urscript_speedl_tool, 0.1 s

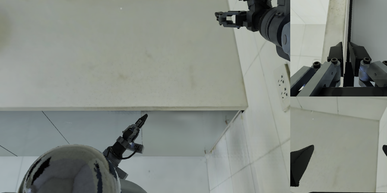R 240 552 551, -22 58 78, 97 2 25, 98. L 1 974 413, 63 -14 76, 9 99 11, 13. Camera 1327, 0 89 46, 100 0 0

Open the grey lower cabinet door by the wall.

speedl(in_tool([0.000, 0.000, 0.000, 0.00, 0.00, 0.00]), a=5) # right
rq_move(0) # right
speedl(in_tool([-0.005, 0.003, 0.021, 0.00, 0.00, 0.00]), a=5) # left
rq_move(225) # left
